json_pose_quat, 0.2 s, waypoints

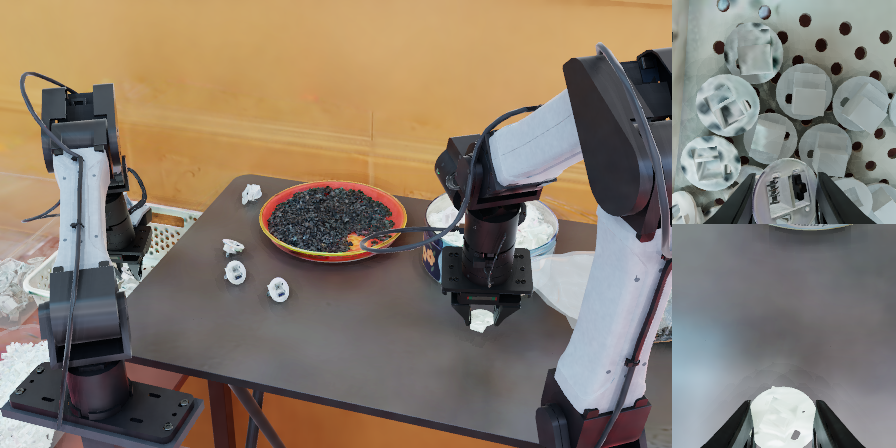R 247 -125 47, 27 1 -96, 18 -98 4, 32. L 468 518 -164, 23 4 -97, 21 -98 1, 31. Camera -563 -185 648, 82 25 -51, 29 -96 0
{"right": {"position": [0.247, -0.125, 0.047], "rotation": [0.007, 0.986, 0.093, 0.135], "gripper": 0.032}, "left": {"position": [0.468, 0.518, -0.164], "rotation": [0.007, -0.988, -0.105, -0.116], "gripper": 0.031}}

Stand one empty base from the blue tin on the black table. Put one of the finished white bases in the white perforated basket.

{"right": {"position": [0.247, -0.125, 0.039], "gripper": 0.022}, "left": {"position": [0.468, 0.518, -0.161], "rotation": [0.007, -0.988, -0.105, -0.113], "gripper": 0.043}}
